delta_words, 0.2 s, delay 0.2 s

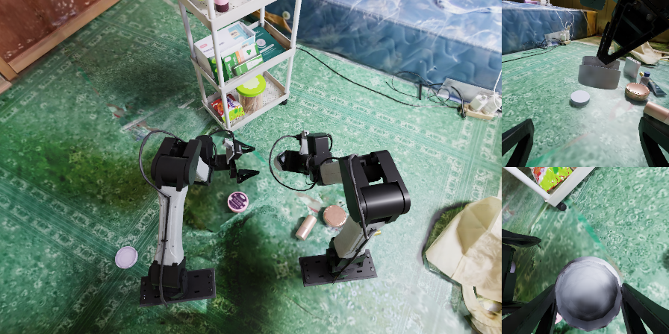R 108 873 496, -45 70 56, 88 46 13, 59. L -12 899 509, 98 12 13, 14 -5 -99, 98. Camera 1070, -2 88 47, 100 2 0

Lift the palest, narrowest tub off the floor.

R left 8 down 2 away 16 cw 1 tipleft 1 close 41 L right 19 up 16 away 4 tipaway 5 cw 2 tipright 1 open 1
